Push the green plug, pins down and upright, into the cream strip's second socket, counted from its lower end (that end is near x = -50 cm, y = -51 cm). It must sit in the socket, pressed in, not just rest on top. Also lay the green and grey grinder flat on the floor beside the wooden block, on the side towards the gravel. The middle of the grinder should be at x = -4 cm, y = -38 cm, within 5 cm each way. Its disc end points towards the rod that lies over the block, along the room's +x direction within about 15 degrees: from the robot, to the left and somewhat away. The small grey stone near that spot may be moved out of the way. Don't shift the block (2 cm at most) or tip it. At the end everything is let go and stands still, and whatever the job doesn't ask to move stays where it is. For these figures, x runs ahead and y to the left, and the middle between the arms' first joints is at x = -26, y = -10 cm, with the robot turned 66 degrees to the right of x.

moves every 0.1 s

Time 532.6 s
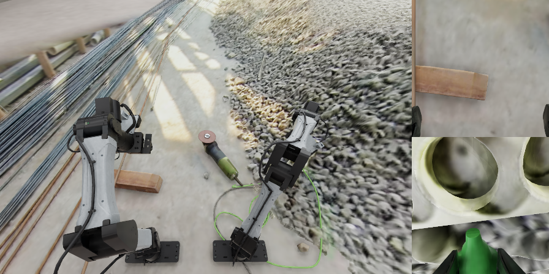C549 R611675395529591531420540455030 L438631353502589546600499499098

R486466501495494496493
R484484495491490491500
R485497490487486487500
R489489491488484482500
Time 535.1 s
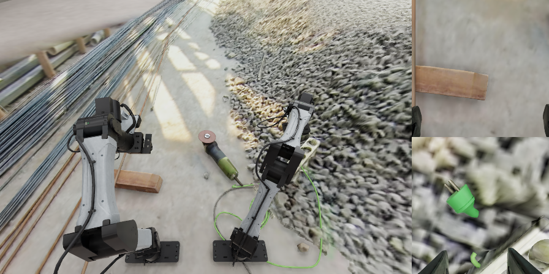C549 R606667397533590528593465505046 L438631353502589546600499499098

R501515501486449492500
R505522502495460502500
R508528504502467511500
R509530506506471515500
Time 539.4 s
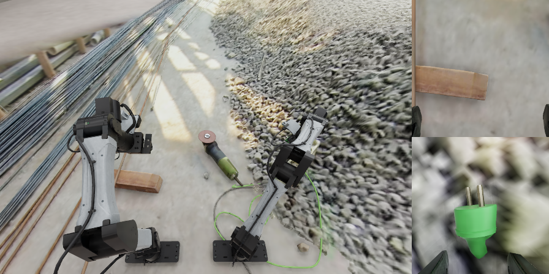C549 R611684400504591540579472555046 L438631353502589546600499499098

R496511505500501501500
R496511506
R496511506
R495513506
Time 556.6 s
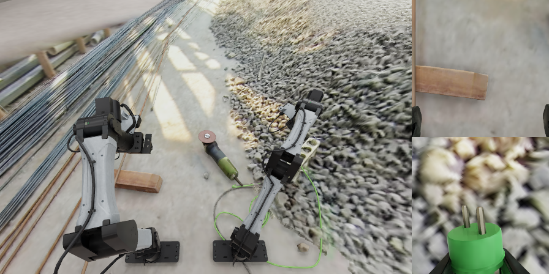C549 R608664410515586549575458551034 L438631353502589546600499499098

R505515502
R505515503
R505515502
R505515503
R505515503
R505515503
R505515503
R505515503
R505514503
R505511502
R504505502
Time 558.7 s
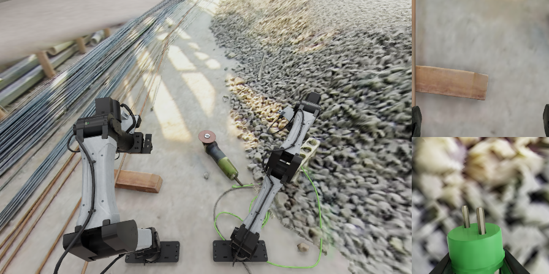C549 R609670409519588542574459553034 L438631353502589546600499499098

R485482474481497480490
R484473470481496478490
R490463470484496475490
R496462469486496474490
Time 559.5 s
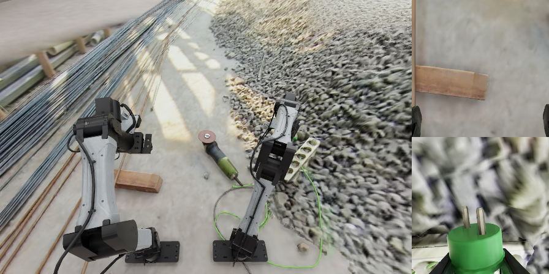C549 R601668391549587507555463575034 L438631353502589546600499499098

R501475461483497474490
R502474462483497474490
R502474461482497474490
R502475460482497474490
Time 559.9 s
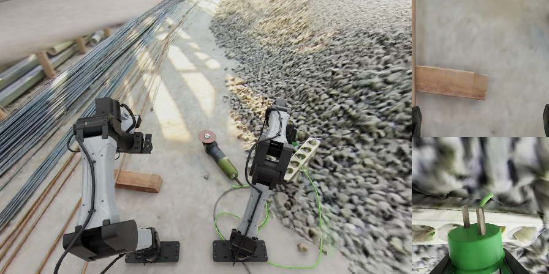C549 R599667380565575494545467583034 L438631353502589546600499499098

R501476459481497474490
R501477461482497474490
R502478466483497476490
R502478473487498479490
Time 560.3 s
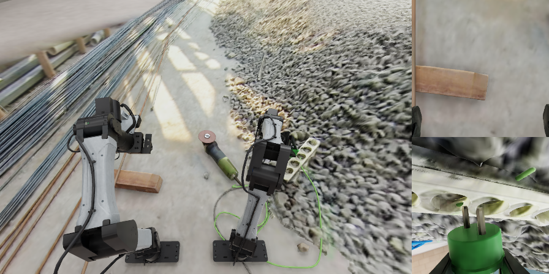C549 R599667370579560484537475590034 L438631353502589546600499499098

R503481479487498480490
R502483482487498481490
R501486484487498482490
R501484487490498485490
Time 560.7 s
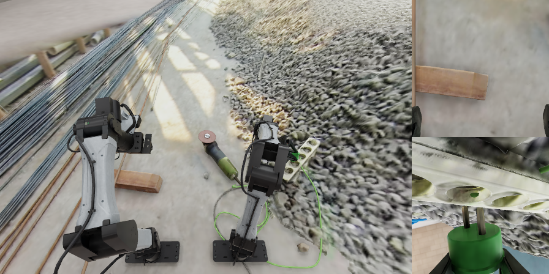C549 R599668366586547480532481593034 L438631353502589546600499499098

R501484490491499486490
R501486491490499486490
R500489492489499486490
R499495491487498486490
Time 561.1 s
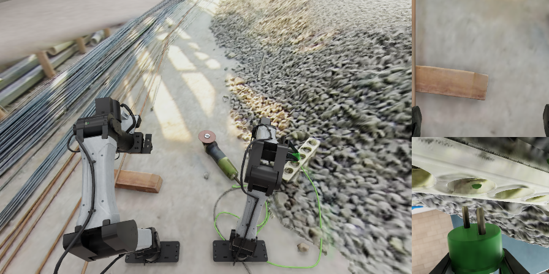C549 R600667365590538479530482594034 L438631353502589546600499499098

R500497492487499488490
R500497493489499491490
R500494495491499493490
R499493494492499495490
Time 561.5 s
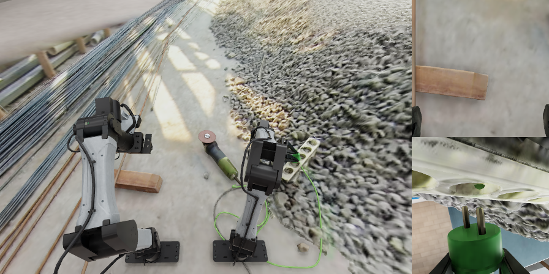C549 R600668365592532478528484595034 L438631353502589546600499499098

R498494494492499496490
R498494493492500496490
R498494493493500496490
R498494493493500496490
R498494493492500496490
R498494493492500496490
R498494493493500496490
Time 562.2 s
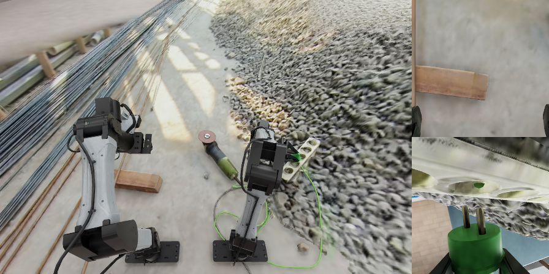C549 R600667365592531478528484595034 L438631353502589546600499499098

R497495493493500497490
R498495493493500497490
R498495494493500497490
R498495494492499497490
R498495494492499497490
R498495494493500497490
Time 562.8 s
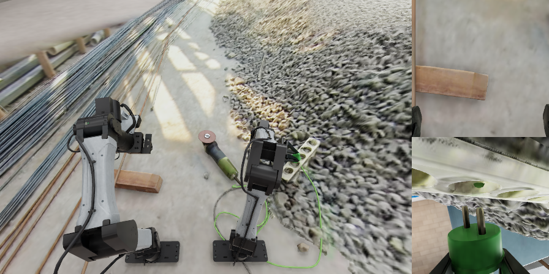C549 R600667365592531478528484595034 L438631353502589546600499499098

R497495493493500497490
R497495493493500497490
R498495494493500497490
R498495494493499497490
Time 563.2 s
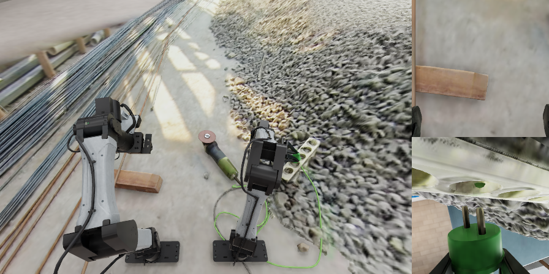C549 R600667365592531478528484595034 L438631353502589546600499499098

R498495494493499497490
R498495494493500497490
R497495493493500497490
R497495493493500497490
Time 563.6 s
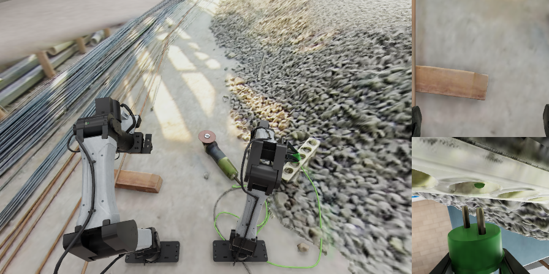C549 R600667365592531478528484595034 L438631353502589546600499499098

R498495494493500497490
R498494494493500497490
R499499495493500496490
R500502495494499496490
R500504496494500496490
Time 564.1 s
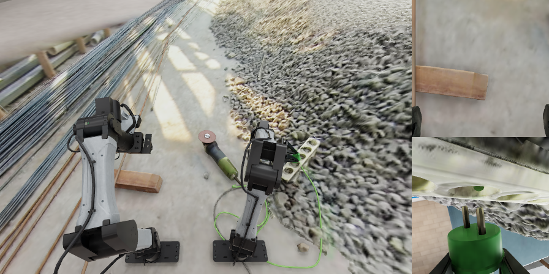C549 R600668365592531478528484595034 L438631353502589546600499499098

R500503495494500496490
R501502496494500496490
R501502495495500495490
R501504495495500495490
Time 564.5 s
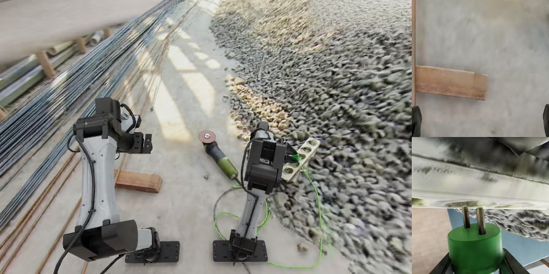C549 R600670366593531479528482594034 L438631353502589546600499499098

R502505494494500495490
R501502494493500496490
R501499493493500496490
R501497493493501496490
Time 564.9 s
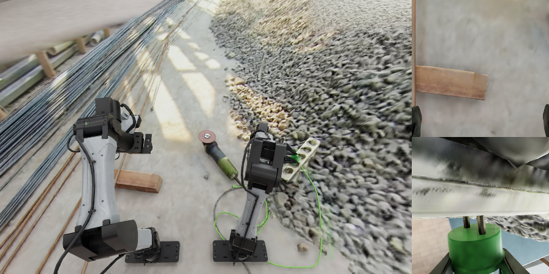C549 R601672367593530480527481594034 L438631353502589546600499499098

R501497492493501496490
R500496491493501496490
R500496491493501497490
R500496491493501497490
R500496491493501497490
R500496491493501497490
R500496491493501497490
R500496491493501497490
R500496491493501497490
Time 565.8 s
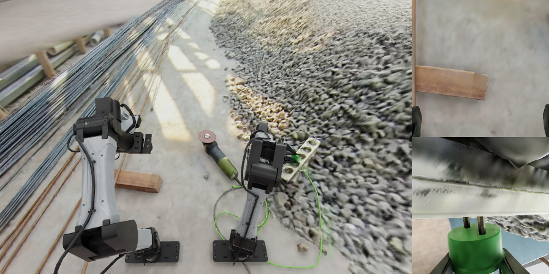C549 R601672366593530479527482595034 L438631353502589546600499499098

R500496492493501497490
R500498493494500498490
R500499495496500499490
R500500497497500499490
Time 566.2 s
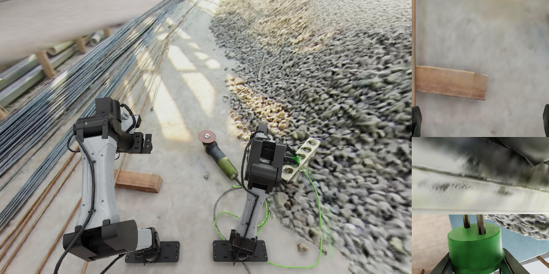C549 R601672365594527477527486595034 L438631353502589546600499499098

R500498499
R500498499
R500498499
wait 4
R501501498
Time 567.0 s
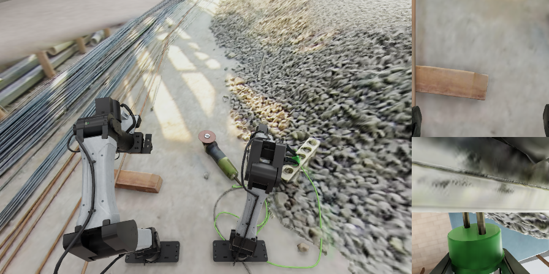C549 R601672364594526477527486595034 L438631353502589546600499499098

R501503496
R501505497
R501505500
R502504502
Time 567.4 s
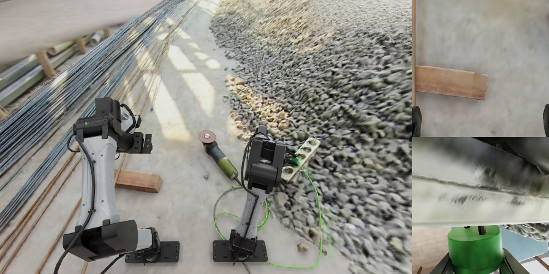C549 R600673364594526477527488596034 L438631353502589546600499499098

R502506503502500501490
R501509502
R501511502500499503490
R501510502501499503490
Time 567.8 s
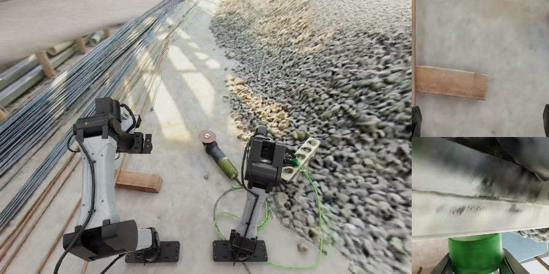C549 R600674364594526477526488596034 L438631353502589546600499499098

R501509502501499503490
R502509503501499503490
R503508503501499504490
R503508503501499504490
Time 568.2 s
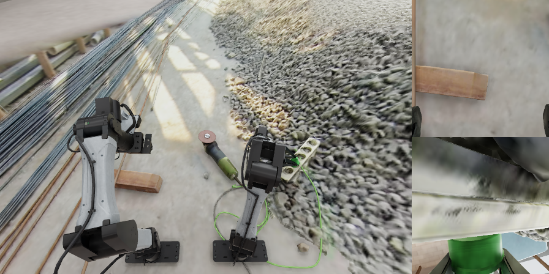C549 R601674364594525478526488596034 L438631353502589546600499499098

R504508503501500504490
R504508504501500504490
R505508505502500504490
R506508506501500504490
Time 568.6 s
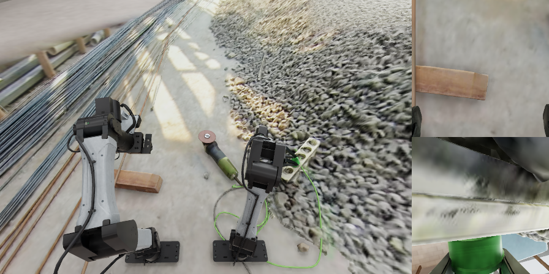C549 R601674364594525477526488596034 L438631353502589546600499499098

R506508506501499504490
R505509506502499504490
R504510506502499504490
R502511505502499503490
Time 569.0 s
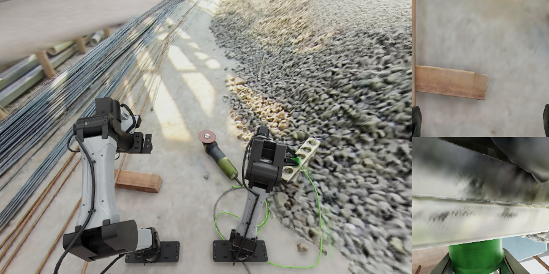C549 R602674365594525477526489596034 L438631353502589546600499499098

R501512504502499503490
R500514502502499503490
R499515501502499503490
R499516501502499503490
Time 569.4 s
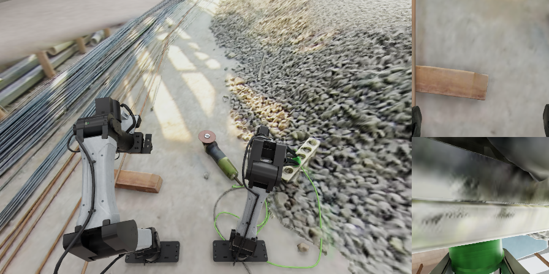C549 R603674365595523477526487596034 L438631353502589546600499499098

R500518502501499503490
R501520503501499504490
R502522505500498504490
R502525505500498506490
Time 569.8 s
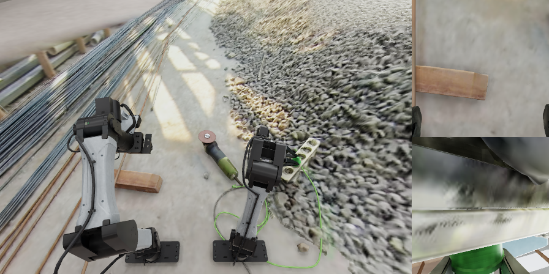C549 R603676365595522477526487596034 L438631353502589546600499499098

R502526504500497508490
R502517504501498506490
R501517503501498507490
R501517503501498507490
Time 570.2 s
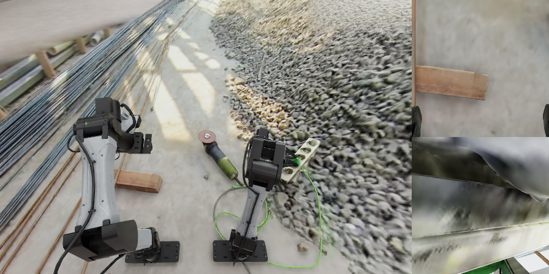C549 R603677365595521477526487596034 L438631353502589546600499499098

R501517503501498507490
R501517503501498507490
R501517503501498507490
R501517503501498507490
R501516503501498507490
R501516502500498507490
R499507500500499503518
R498499498500500500518
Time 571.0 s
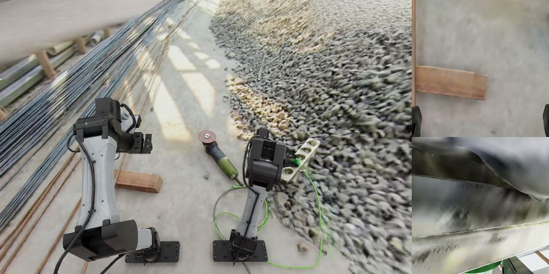C549 R603677366595521477526486596044 L438631353502589546600499499098

R498498498500500500513
R497498499
R497494498
R496490498
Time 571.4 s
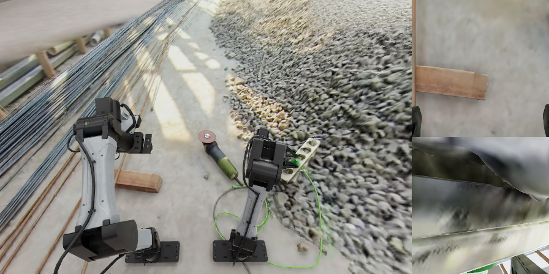C549 R603677366595521477526486595051 L438631353502589546600499499098

R495481497
R494473497
R494463498
R494454499503500500500
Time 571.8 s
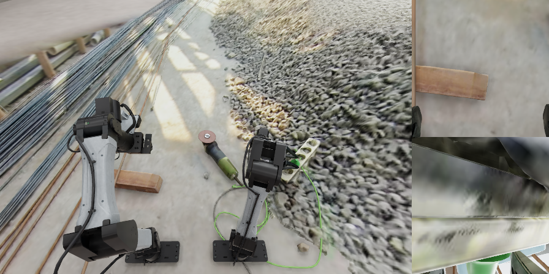C549 R602676364594522476527492596051 L438631353502589546600499499098

R496458500505500499500
R496468500505500499500
R496479500504500499500
R496483501504499499500
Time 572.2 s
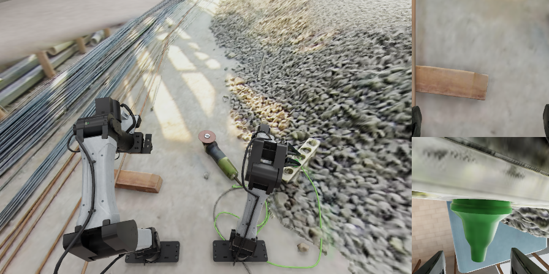C549 R602669363594523475528491596051 L438631353502589546600499499098

R497483503505499499500
R497483503505499498500
R497483503505499498500
R497483503505499498500
R497483503505499498500
R497483503505499498500
R497483503505499498500
R497483502505499498500
R497483502505499498500
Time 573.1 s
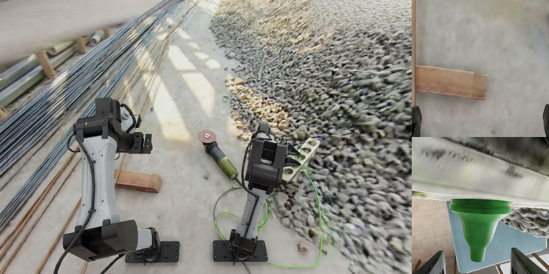C549 R602669363594523475527491596051 L438631353502589546600499499098

R497483502505499498500
R496484502505499498500
R496484502505500498500
R496484501505500498500
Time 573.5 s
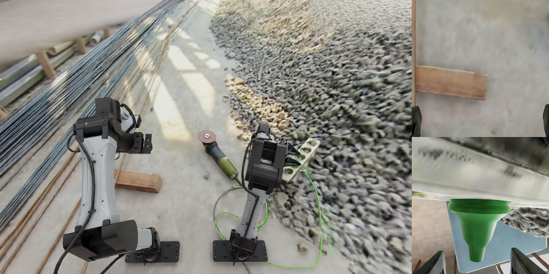C549 R602669363594523475528491596051 L438631353502589546600499499098

R496483502504499498500
R497483503504499498500
R497483503505499498500
R497483503505499498500
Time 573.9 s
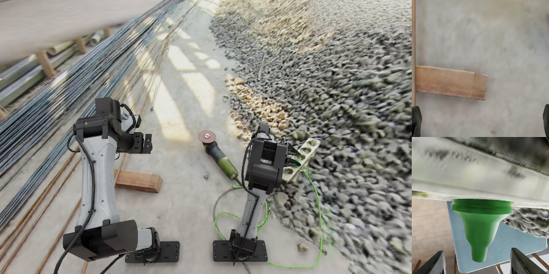C549 R602669363594523475528491596051 L438631353502589546600499499098

R497483503505499498500
R497483503505499498500
R497483503505499498500
R497483503505499498500
R486476505509501505514
R475469508513503512514
R465467511516505517518
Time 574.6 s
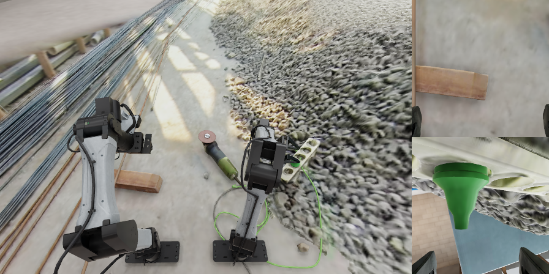C549 R599662367593530477529482594066 L438631353502589546600499499098

R458479505514506521511
R454501497509507525508
R451513495506508527500
R449516498507508527505
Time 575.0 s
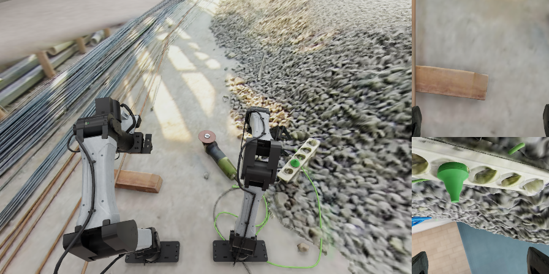C549 R587658372583552481537474589077 L438631353502589546600499499098

R448514501509509527500
R447513501510509526505
R448513502510509526500
R447514503510509526500
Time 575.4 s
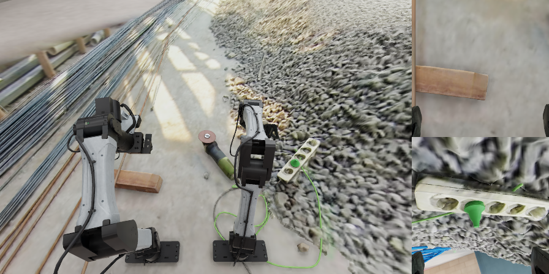C549 R573660375568572485548473583083 L438631353502589546600499499098

R447514505511509526500
R446513507511509526505
R446512508512508526505
R445510509512508526505
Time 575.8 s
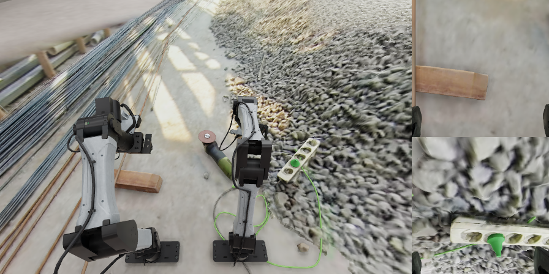C549 R559664378548587490559476577088 L438631353502589546600499499098

R445508510514508526500
R444504512516509527505
R444501513517509527500
R444499514518509527500
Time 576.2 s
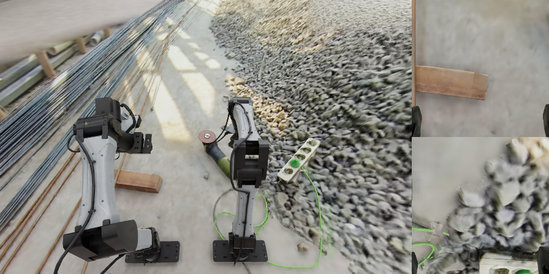C549 R545668381527596498569482570093 L438631353502589546600499499098

R444498515518509527500
R444500516519509527505
R444501518519509527505
R458497515515507520500
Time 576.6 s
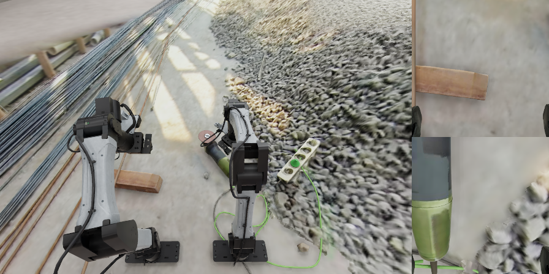C549 R531672383506599510577489563097 L438631353502589546600499499098

R462498517515506520500
R466499517515506519500
R467501513514506518500
R473495513512504514500
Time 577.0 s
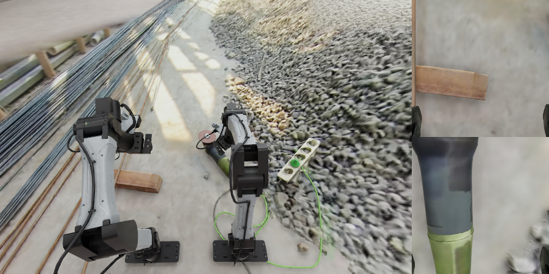C549 R524677385494598518581495558097 L438631353502589546600499499098

R475492515512503513500
R478492514512503512500
R479494510511503512500
R480493509510503511500
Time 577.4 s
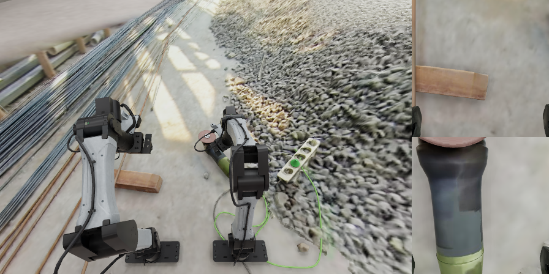C549 R521679387487596524583498555097 L438631353502589546600499499098

R480491510509502510500
R481490511509502510500
R482490509509502510500
R482491508508502509500
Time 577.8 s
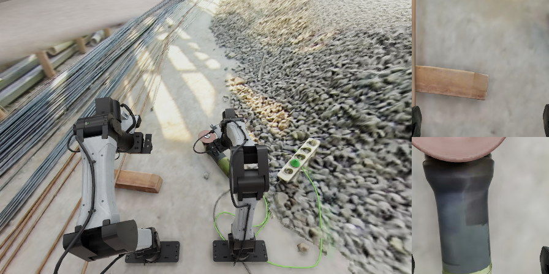C549 R518682388482594528584500554097 L438631353502589546600499499098

R485488507508501508500
R487486507507501506500
R489485506506500506500
R490485505505500505500
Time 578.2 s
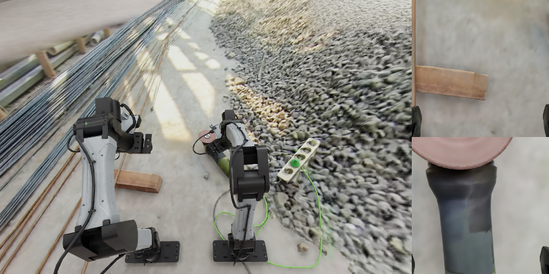C549 R517682389480593530585501553097 L438631353502589546600499499098

R490486504505500505500
R491486504505500504500
R491486504504500504500
R491486503504500504500
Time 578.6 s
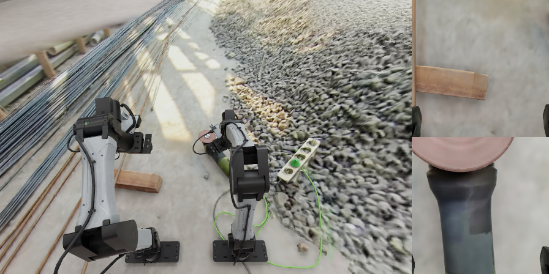C549 R517682389480593531585501553097 L438631353502589546600499499098

R491486503504500504500
R491486503504500504500
R491486503504500504500
R491486503504500504500
R492487503504500504500
R494490503503500503500
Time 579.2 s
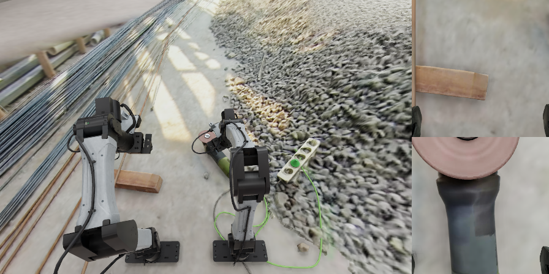C549 R515679390478592533585501553097 L438631353502589546600499499098

R497495502
R498499502
R499499502
R499499502
R499499502
R499499502
R499499502
R499499502
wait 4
R497511502494499495500
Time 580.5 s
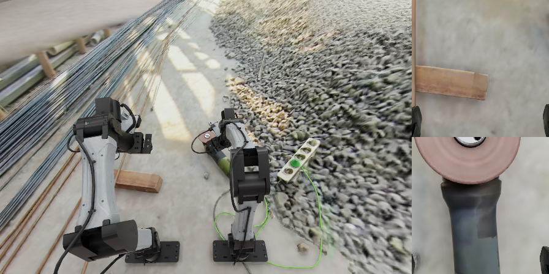C549 R514678390477591534585502553097 L438631353502589546600499499098

R494524503487497491500
R495538501485497490500
R500550493484498490500
R507548486485499491500
